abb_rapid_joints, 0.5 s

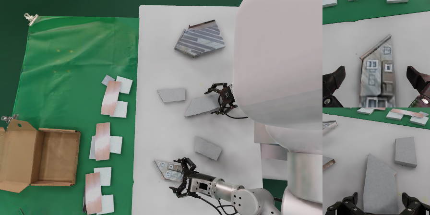R joints -21 30 -136 91 79 35 21, 69 -113 14, 61 23 -76, 35 -94 0, 94. L joints 10 -43 124 -110 -128 -36 5, 221 224 39, 64 -6 -76, -10 -100 -1, 106. Camera 279 105 990, 2 -18 -98, -100 -9 0
T_ROB_R: MoveAbsJ [-20.6,30.2,-136.3,91.5,79.3,34.7,21.3], vmax, fine, tool0;
T_ROB_R: g_MoveTo 93.6;
T_ROB_L: MoveAbsJ [10.4,-42.7,124.0,-109.7,-128.5,-35.5,5.3], vmax, fine, tool0;
T_ROB_L: g_MoveTo 105.6;

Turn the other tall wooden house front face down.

T_ROB_R: MoveAbsJ [-25.4,32.2,-134.6,99.0,82.2,34.8,15.6], vmax, fine, tool0;
T_ROB_R: g_MoveTo 94.7;
